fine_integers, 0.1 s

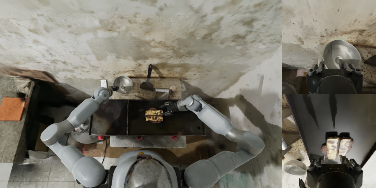R 422 -131 143, 3 62 -78, -100 -2 -5, 47. L 625 223 123, 58 -15 -80, 0 -98 18, 43. Camera 74 30 1326, 38 -1 -93, 1 -100 2
42185,-13056,14342,-18569,17879,5933,4673,62513,22312,12290,28276,853,8966,4294

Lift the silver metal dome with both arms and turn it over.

42151,-13071,14350,-18569,17879,5933,4811,62508,22435,12073,28295,909,8940,4184
